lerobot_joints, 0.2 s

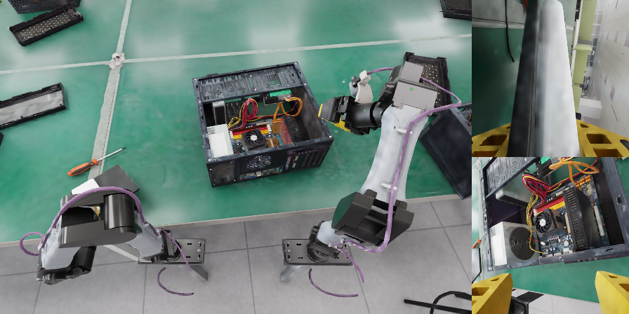R joints -24 82 97 -87 -42 -8, 287 -235 311, 48 52 -71, 2 -81 -58, 61. L joints 107 89 41 -63 74 20, 100 450 123, 95 18 -25, 24 9 97, 31. Camera -164 1 876, 50 3 -86, 1 -100 -3
{"right_j1.pos": -23.7, "right_j2.pos": 81.9, "right_j3.pos": 97.4, "right_j4.pos": -87.0, "right_j5.pos": -41.8, "right_j6.pos": -8.1, "right_grip.pos": 65, "left_j1.pos": 106.6, "left_j2.pos": 89.4, "left_j3.pos": 41.1, "left_j4.pos": -62.7, "left_j5.pos": 74.1, "left_j6.pos": 19.6, "left_grip.pos": 34}

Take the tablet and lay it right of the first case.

{"right_j1.pos": -24.4, "right_j2.pos": 82.9, "right_j3.pos": 95.5, "right_j4.pos": -88.5, "right_j5.pos": -48.7, "right_j6.pos": -6.8, "right_grip.pos": 65, "left_j1.pos": 102.7, "left_j2.pos": 81.8, "left_j3.pos": 43.6, "left_j4.pos": -55.2, "left_j5.pos": 81.4, "left_j6.pos": 2.1, "left_grip.pos": 0}
